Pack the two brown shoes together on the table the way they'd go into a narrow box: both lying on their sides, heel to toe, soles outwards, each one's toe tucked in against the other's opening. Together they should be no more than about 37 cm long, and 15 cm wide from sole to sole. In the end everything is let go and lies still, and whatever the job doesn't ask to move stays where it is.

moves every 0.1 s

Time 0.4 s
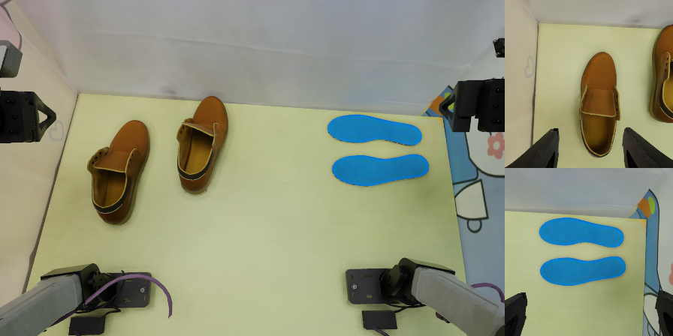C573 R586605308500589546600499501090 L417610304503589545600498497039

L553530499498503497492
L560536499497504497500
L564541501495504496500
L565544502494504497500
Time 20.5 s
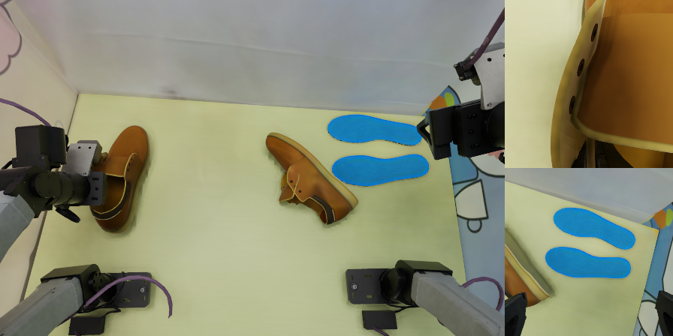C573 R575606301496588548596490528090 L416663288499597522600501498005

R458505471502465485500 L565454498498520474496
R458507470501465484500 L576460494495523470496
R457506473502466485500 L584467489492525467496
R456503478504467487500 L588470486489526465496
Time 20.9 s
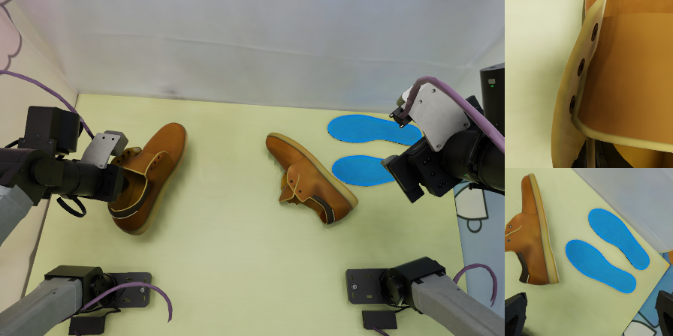C573 R557607292487587547574477563090 L436654288526595515595477476004

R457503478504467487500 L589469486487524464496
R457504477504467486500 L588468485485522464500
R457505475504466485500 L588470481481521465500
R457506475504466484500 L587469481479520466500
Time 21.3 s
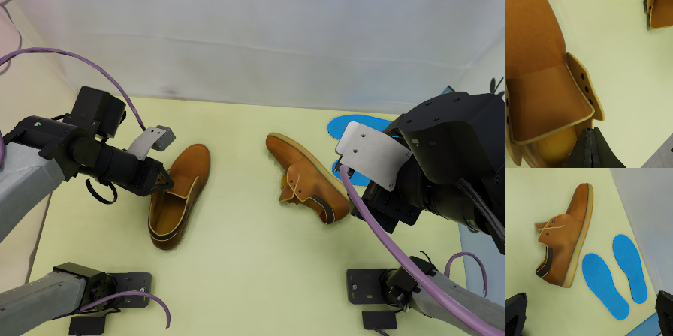C573 R540608283479588543539467586090 L462648286555583492574447459000

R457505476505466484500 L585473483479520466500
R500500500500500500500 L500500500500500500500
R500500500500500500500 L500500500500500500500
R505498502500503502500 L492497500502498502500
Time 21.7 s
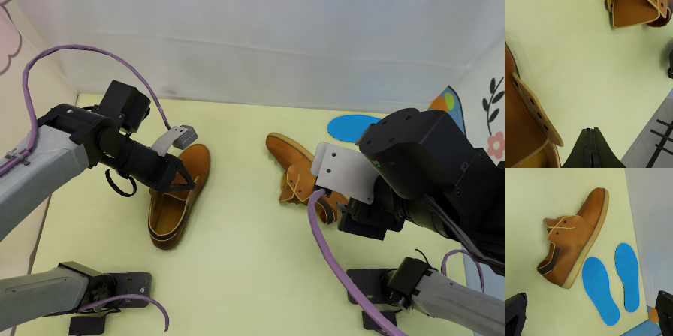C573 R536609280479589541526464590090 L470647285562577483566437459000

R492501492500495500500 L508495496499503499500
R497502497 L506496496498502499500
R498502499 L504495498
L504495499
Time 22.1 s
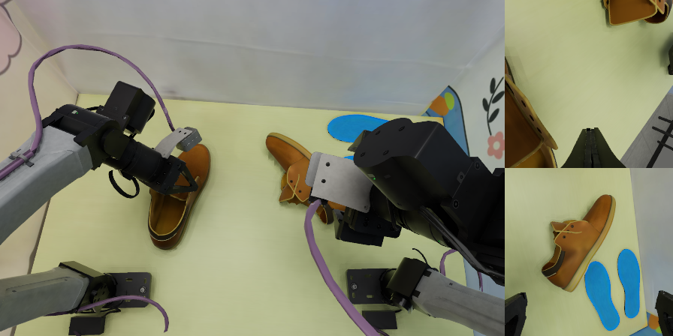C573 R534609279478589540523465591090 L472647285561577482565437457000

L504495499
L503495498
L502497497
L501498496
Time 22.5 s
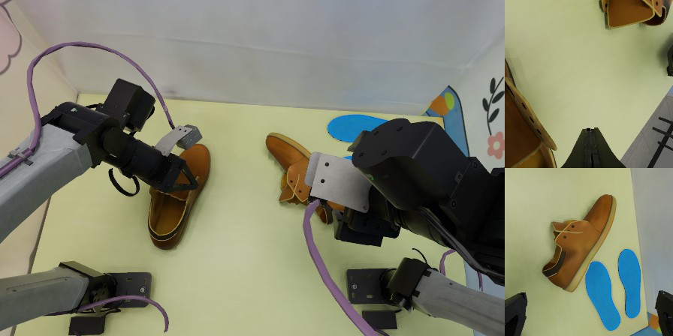C573 R534610279478589540523465591090 L472646285562577482565437457000

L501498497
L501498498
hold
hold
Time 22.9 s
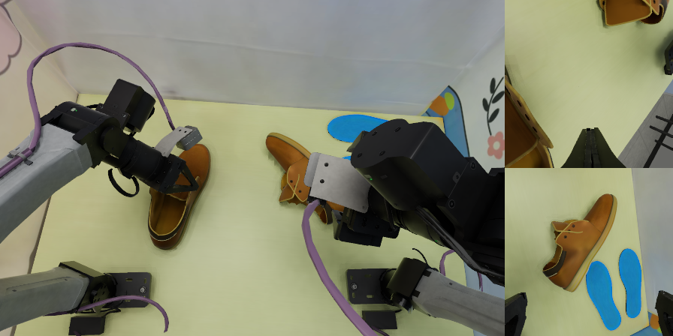C573 R534610279478589540523465591090 L472646284562576481565436458000

hold
hold
L495496498500497504534
L489492496499495508534
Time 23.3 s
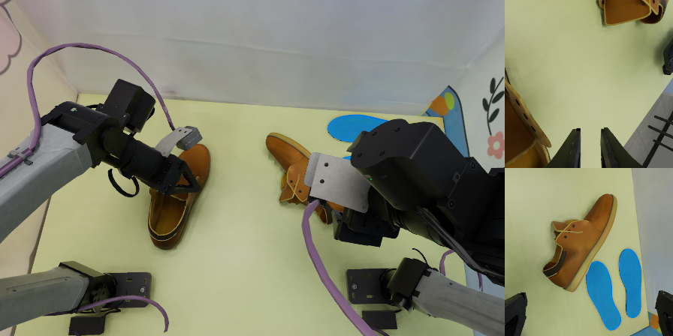C573 R534610279478589540523465591090 L472646284562576480566436460023

L480492491502491514521
L473494488505489518500
L464499484511485524500
L457507481513482529500
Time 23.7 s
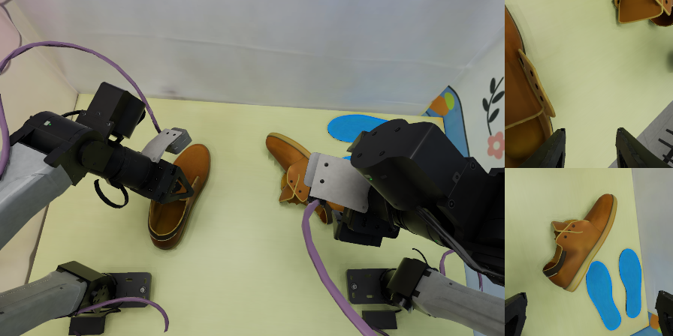C573 R534610279478589540523465591090 L467641280552585491577448462034

L449516479514479534500
L444519481516476537500
L448517490519477536500
L454514498522478533500
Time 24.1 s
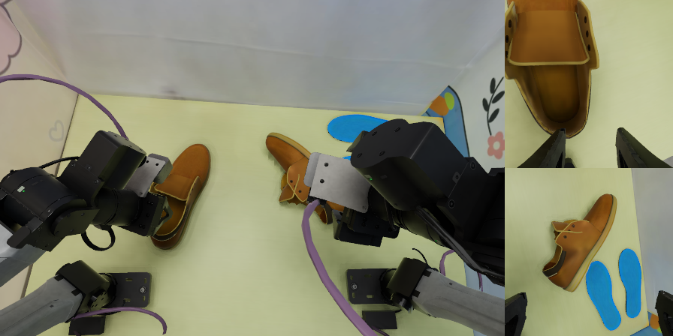C573 R534610279478589540523465591090 L456644271526596510592479468034

L461513503520481527500
L465515503517483523500
L470515505512486517500
L475513507509488513500
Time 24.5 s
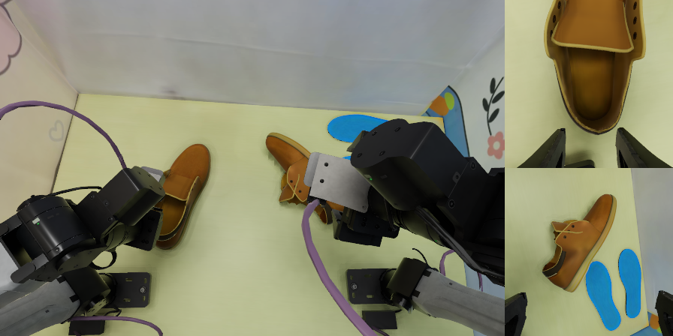C573 R534610279478589540523465591090 L450648269506597523597499476034

L481509508508491509500
L485505507507494507500
L488504507506496505500
L489504506505497504500
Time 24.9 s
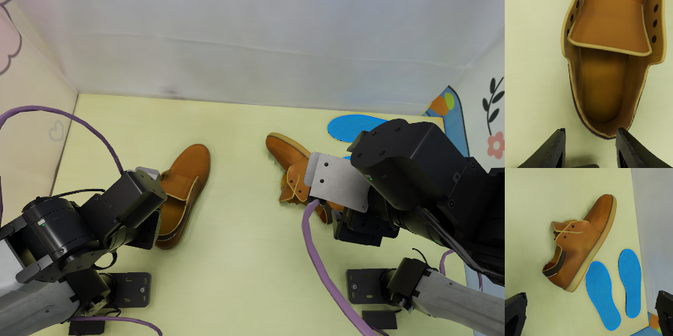C573 R534610279478589540523465591090 L448649270502597525598503481034

L490504506505497504500
L491503505505498504500
L493502505504498503500
L495500505504499502500
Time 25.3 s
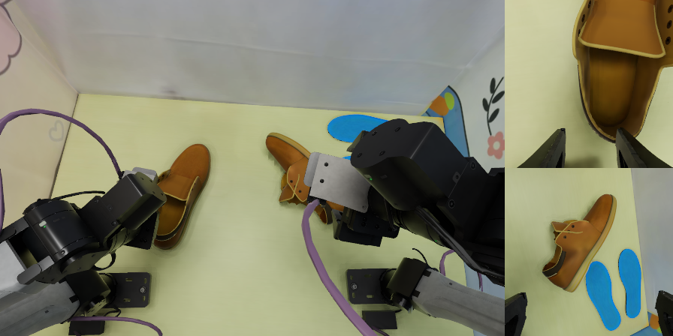C573 R534610279478589540523465591090 L446649270499596527598506482034

L498500504
L499500502
hold
hold
